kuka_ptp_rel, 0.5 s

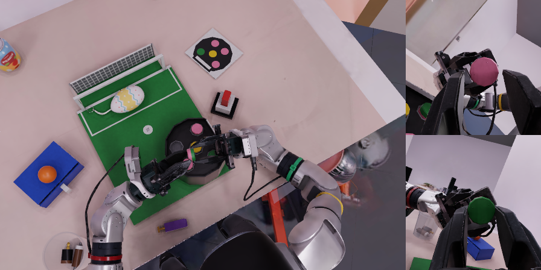R joints -29 -41 31 14 60 -47 63, 271 -59 195, 13 89 44, 86 -32 39, 26. L joints -45 37 -32 9 -91 34 -52, 275 -33 193, -2 -94 33, -69 25 68, 36. Camera 93 36 915, 27 -17 -95, -52 -85 0

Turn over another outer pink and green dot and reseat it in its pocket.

R: GRIP(0.0)
L: PTP_REL {A1 -0.11, A2 -0.13, A3 0.04, A4 -0.13, A5 -0.05, A6 0.07, A7 0.33}
L: GRIP(32.4)
